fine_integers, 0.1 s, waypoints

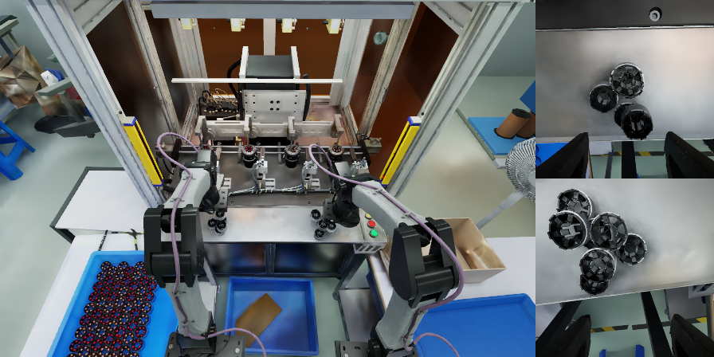R 366 -145 117, 19 -2 -98, -9 -100 1, 50. L 390 256 120, 20 0 -98, 3 -100 1, 50. Camera -103 60 876, 64 3 -77, 5 -100 0
36599,-14503,11685,31083,-1368,2983,5026,38980,25567,12047,31203,449,3094,4976

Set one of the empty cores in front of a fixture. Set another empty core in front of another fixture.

37730,-13531,10781,30982,-1574,3377,4972,40593,25432,11154,31254,662,3316,4980
